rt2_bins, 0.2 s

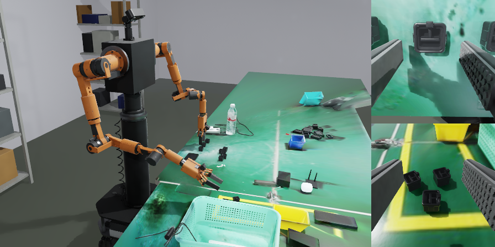R 623 -343 105, 91 -1 -41, 0 -100 1, 55. L 350 280 33, 0 0 -100, 0 -100 0, 54. Camera 935 -1682 909, -32 88 -34, 94 34 0

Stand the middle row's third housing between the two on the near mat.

0 128 128 128 128 128 128 60 129 128 138 128 127 128 59
